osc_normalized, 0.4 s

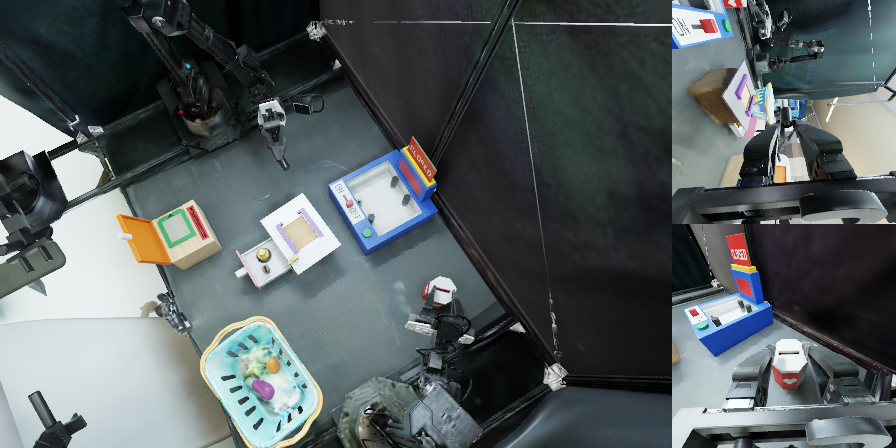R 277 -284 109, 69 70 -21, 71 -70 -1, 37. L 93 171 207, -20 -98 0, 1 0 100, 18. Camera -33 -301 1193, 15 26 -95, 86 -50 0

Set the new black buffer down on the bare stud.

[-0.072, 0.075, 0.087, -0.030, 0.138, 0.153, -0.23, 0.000, -0.351, -0.038, 0.001, 0.001, -0.004, 0.56]
